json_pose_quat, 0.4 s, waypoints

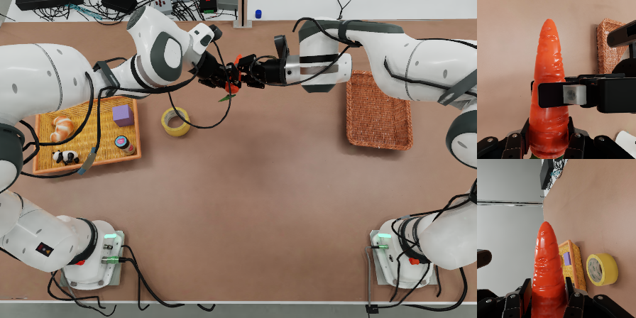R 501 43 271, 18 93 -31, -6 -31 -95, 44. L 457 44 268, 1 -62 -78, -16 -77 61, 42. Camera -71 22 1042, 34 1 -94, 0 -100 -1
{"right": {"position": [0.501, 0.043, 0.271], "rotation": [0.584, -0.806, 0.077, -0.055], "gripper": 0.044}, "left": {"position": [0.457, 0.044, 0.268], "rotation": [0.327, 0.941, -0.076, 0.029], "gripper": 0.042}}

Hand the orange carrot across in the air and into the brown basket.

{"right": {"position": [0.502, 0.043, 0.270], "rotation": [0.583, -0.807, 0.078, -0.056], "gripper": 0.000}, "left": {"position": [0.457, 0.044, 0.267], "rotation": [0.327, 0.941, -0.076, 0.030], "gripper": 0.003}}
